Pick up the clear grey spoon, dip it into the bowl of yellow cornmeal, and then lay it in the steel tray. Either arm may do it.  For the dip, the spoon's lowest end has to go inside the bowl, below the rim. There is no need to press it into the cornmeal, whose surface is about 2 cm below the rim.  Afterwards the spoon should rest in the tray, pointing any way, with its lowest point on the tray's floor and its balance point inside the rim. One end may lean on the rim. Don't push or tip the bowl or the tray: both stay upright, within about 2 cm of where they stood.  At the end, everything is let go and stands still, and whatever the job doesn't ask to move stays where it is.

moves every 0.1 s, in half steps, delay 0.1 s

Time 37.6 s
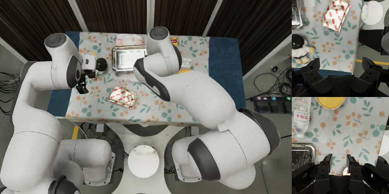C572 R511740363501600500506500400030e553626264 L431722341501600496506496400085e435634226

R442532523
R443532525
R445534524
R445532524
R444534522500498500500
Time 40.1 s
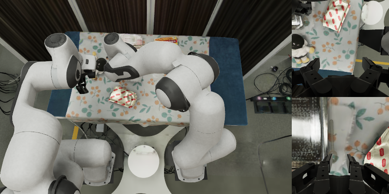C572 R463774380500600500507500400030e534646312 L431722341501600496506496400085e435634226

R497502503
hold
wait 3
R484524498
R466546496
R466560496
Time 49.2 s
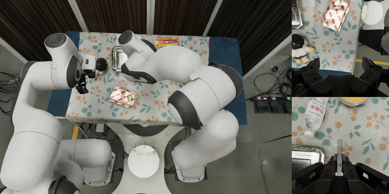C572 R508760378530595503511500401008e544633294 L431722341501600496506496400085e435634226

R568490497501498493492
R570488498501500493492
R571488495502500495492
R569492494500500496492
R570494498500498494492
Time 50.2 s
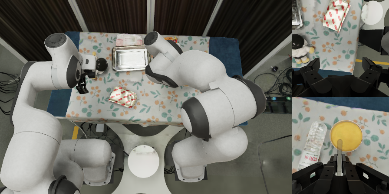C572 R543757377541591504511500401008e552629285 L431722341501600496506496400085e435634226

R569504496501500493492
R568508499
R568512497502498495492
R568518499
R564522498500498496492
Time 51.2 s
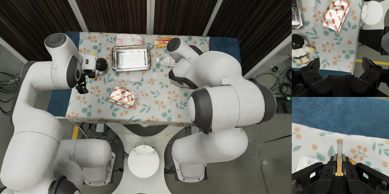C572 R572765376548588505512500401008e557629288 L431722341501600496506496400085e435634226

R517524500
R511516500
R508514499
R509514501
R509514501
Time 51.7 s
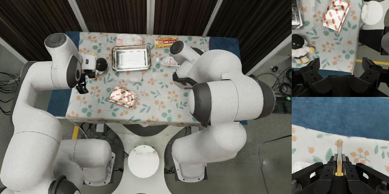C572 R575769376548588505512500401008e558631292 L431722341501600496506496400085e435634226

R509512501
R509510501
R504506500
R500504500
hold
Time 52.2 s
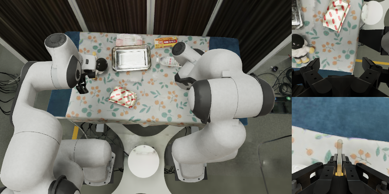C572 R577771376548588505512500401008e558631292 L431722341501600496506496400085e435634226

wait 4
R487480505500500504492
R476458510498500512492
R452460519496500517492
R440480522495500519492
R431502526495500519492
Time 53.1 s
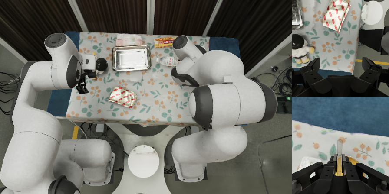C572 R566765381536593504512500401008e557630290 L431722341501600496506496400085e435634226

R433504527496500521492
R436502528498500522492
R432506525496500523492
R432506525496500523492
R431504527496500523492
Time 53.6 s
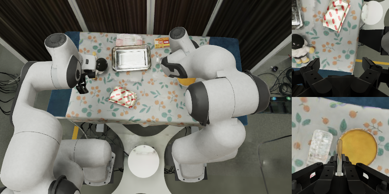C572 R549766387517598502512500401008e555632295 L431722341501600496506496400085e435634226

R434504529497500520492
R433508527497500519492
R431508527497500519492
R433504527497500519492
R435502526497498510492
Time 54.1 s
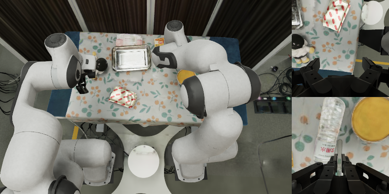C572 R533768394502600500511500401008e553635302 L431722341501600496506496400085e435634226

R434502524
R431502526500500500492
R433502527
R439500526
R437502525
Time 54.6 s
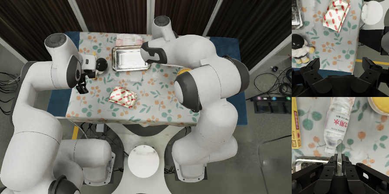C572 R516768400501600500512500401008e548639308 L431722341501600496506496400085e435634226

R433502527
R435504526
R438504527
R437508525
R435512526
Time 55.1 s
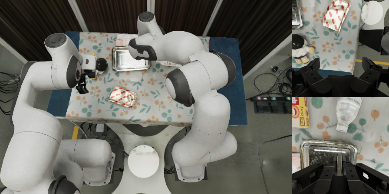C572 R498770407501600500512500401008e542646315 L431722341501600496506496400085e435634226

R436514528
R445528524
R452540521
R462546517
R475526514
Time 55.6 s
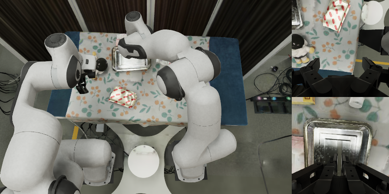C572 R484779412501600500512500401008e536655323 L431722341501600496506496400085e435634226

R490520506
R499524503
R496534501
R495528504
R495516504
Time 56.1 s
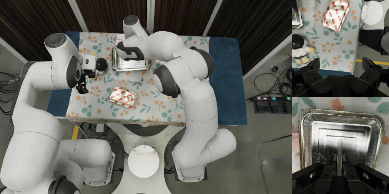C572 R483786413501600500512500401008e534660326 L431722341501600496506496400085e435634226

R497510503
R496514501
R498514501
R499512503
R497510503
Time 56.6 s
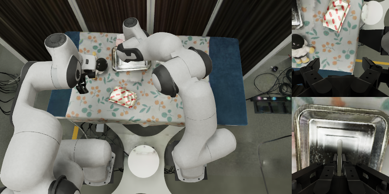C572 R483789413501600500512500401008e533662327 L431722341501600496506496400085e435634226

R497506503
hold
hold
hold
R500500500500500500537
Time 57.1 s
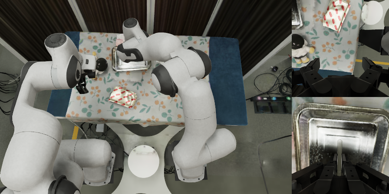C572 R482790413501600500512500401009e532663328 L431722341501600496506496400085e435634226

R500500500500500500537
R500496500500500500535
R500492500500500500525
R500470500500500500540
R501450497498500501540
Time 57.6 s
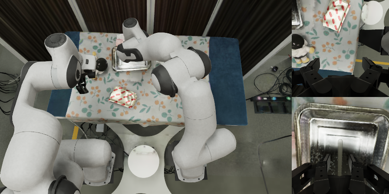C572 R482789414501600500512500401047e533661327 L431722341501600496506496400085e435634226

R500422496498500501538
R500412494498500501529
R502418495498500501520
R502430495498500501511
R501456497
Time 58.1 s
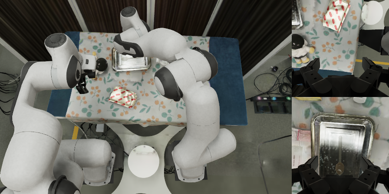C572 R482768414501600500511500401085e535654321 L431722341501600496506496400085e435634226

R499472498
R499490496
R501496497
R501498497
R501498497
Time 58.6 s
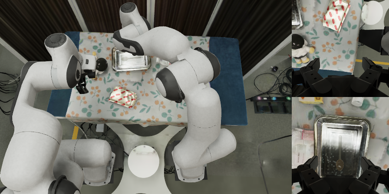C572 R482765414501600500511500401085e536652320 L431722341501600496506496400085e435634226

R500498496
R499498496
R499498498
hold
hold
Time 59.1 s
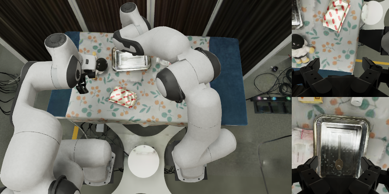C572 R482765413501600499511499401085e536652320 L431722341501600496506496400085e435634226

hold
hold
hold
hold
hold
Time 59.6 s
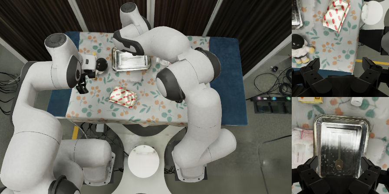C572 R482765413501600499511499401085e536652320 L431722341501600496506496400085e435634226

hold
hold
hold
hold
hold
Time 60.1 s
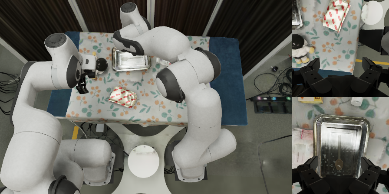C572 R482765413501600499511499401085e536652320 L431722341501600496506496400085e435634226

done
